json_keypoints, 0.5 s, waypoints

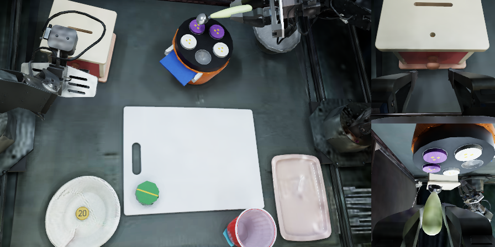R 243 -91 211, 7 86 -50, -100 8 -1, 23. L 124 285 83, 61 -15 -77, -19 -98 3, 45. Camera -249 213 854, 30 -24 -92, -7 -97 23
{"right": {"points": [234.8, -194.4, 270.9, 264.5, -92.4, 211.1, 221.4, -89.2, 210.9]}, "left": {"points": [49.7, 303.1, 175.7, 117.3, 253.6, 83.9, 129.8, 317.2, 81.6]}}

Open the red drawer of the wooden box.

{"right": {"points": [240.3, -192.5, 260.1, 264.9, -89.9, 201.0, 234.6, -87.1, 200.9]}, "left": {"points": [50.8, 300.0, 172.1, 120.1, 252.9, 80.3, 132.8, 317.0, 80.2]}}
